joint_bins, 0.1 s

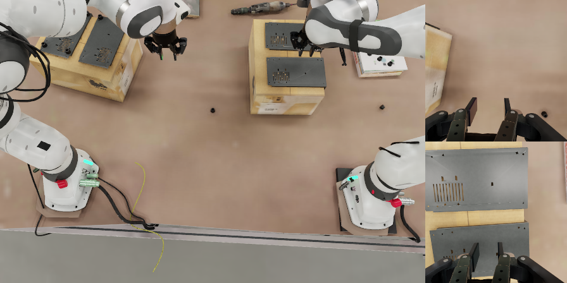R joints 17 -9 17 -136 3 125 33, 390 -265 237, -1 -3 -100, 1 -100 3, 32. L joints -23 2 -18 -134 1 135 -42, 382 200 185, -1 1 -100, 2 -100 -1, 44. Camera -278 22 1205, 33 1 -94, 5 -100 1

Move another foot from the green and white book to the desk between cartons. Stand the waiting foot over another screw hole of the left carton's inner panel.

126 127 125 125 127 129 123 95 126 130 127 128 129 130 124 127
